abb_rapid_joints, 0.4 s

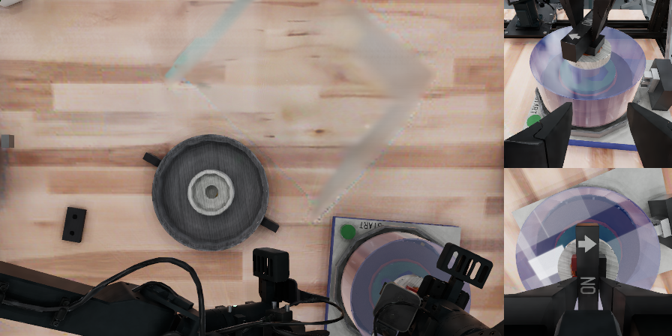R joints 35 96 82 -75 1 60, -173 -212 157, 1 0 -100, -91 42 0, 18. L joints -26 115 83 2 -23 -12, -184 -83 165, 1 -87 -50, -100 -1 0, 38. Camera 4 6 856, 0 0 -100, 1 -100 0
T_ROB_R: MoveAbsJ [35.2,96.2,81.5,-75.1,0.7,60.3], vmax, fine, tool0;
T_ROB_R: g_MoveTo 18.0;
T_ROB_L: MoveAbsJ [-25.9,114.6,82.7,1.6,-22.9,-12.1], vmax, fine, tool0;
T_ROB_L: g_MoveTo 38.3;

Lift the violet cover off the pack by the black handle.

T_ROB_R: MoveAbsJ [35.2,96.2,81.5,-75.1,0.8,60.4], vmax, fine, tool0;
T_ROB_R: g_MoveTo 33.0;
T_ROB_L: g_MoveTo 39.3;
